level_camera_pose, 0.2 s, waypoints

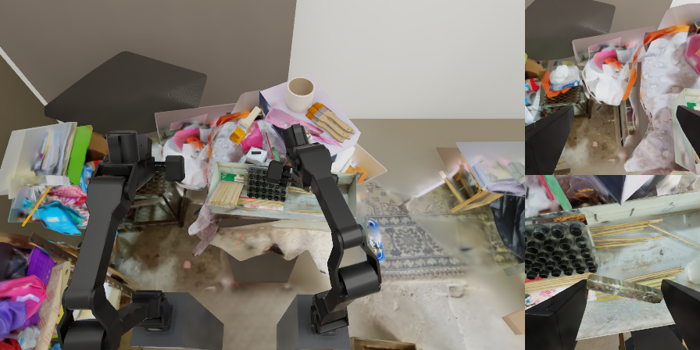R 120 764 422, 8 95 29, 97 0 -26, 57. L -275 674 439, 0 68 73, 100 1 -1, 86. Camera 864, 1 86 51, 100 -1 0
R530691355508595529597500474057 L431669360500568573600501499086

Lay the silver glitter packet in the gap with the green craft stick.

R521683362512591539594502466052
